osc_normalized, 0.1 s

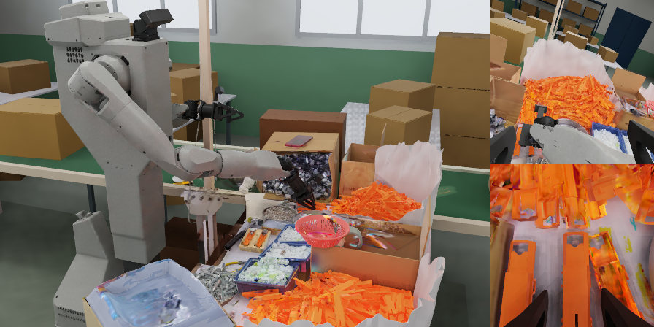R 682 243 23, 60 12 -79, 18 -98 -1, 43. L 359 222 389, 100 -1 0, -1 -94 34, 89. Camera 1044 -1597 886, -32 88 -34, 94 34 0

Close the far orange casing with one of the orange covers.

[0.000, 0.000, 0.000, 0.000, 0.000, 0.000, 0.15, 0.000, 0.000, 0.000, 0.000, 0.000, 0.000, -0.98]
